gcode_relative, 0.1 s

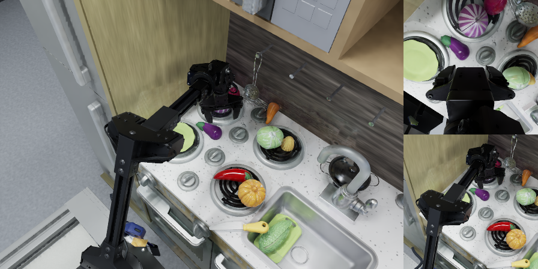R 408 135 97, 11 -4 -99, 80 -59 11, 50. Camera 24 -193 724, 40 42 -82, 73 -68 1

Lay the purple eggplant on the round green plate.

G91 G1 X-0.6 Y1.3 Z-4.7 A0.6 B1.1 C3.5 S45.5
